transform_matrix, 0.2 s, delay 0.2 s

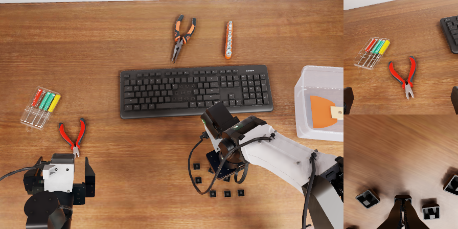R 221 -118 19, -1 -1 -100, 41 -91 0, 4. L 214 263 134, 90 9 -43, 1 -98 -18, 94. Camera 27 35 897, 36 -2 -93, -3 -100 1
right matrix: 0.914 0.406 -0.011 0.221 0.406 -0.914 -0.006 -0.118 -0.013 0.001 -1.000 0.019; gripper: 0.004
left matrix: 0.438 0.007 0.899 0.214 -0.163 -0.983 0.087 0.263 0.884 -0.184 -0.429 0.134; gripper: 0.094

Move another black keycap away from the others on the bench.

right matrix: 0.917 0.397 0.051 0.236 0.396 -0.918 0.027 -0.112 0.057 -0.005 -0.998 0.044; gripper: 0.001
left matrix: 0.436 0.008 0.900 0.214 -0.163 -0.983 0.087 0.263 0.885 -0.185 -0.427 0.134
